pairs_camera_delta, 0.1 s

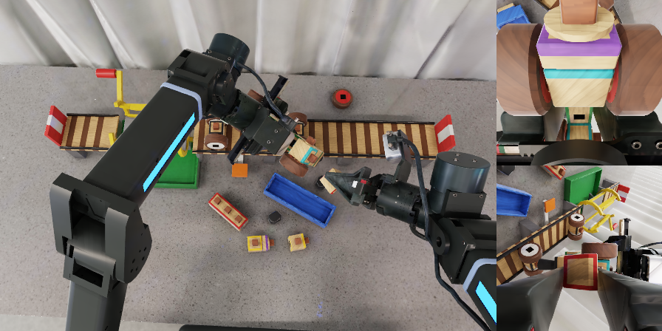R 147 23 617, -73 -28 63, -60 -18 -78, 31. L 71 -50 674, 74 36 57, 55 -81 -20, 31. Camera 845, -1 -33 -94

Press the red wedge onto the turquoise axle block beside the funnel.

R: position x=-11 y=-6 z=-10 rotation rx=-0.7 ry=-3.3 rz=+0.2 grip=-31 | L: rotation rx=+0.0 ry=+0.0 rz=+0.0 grip=-31
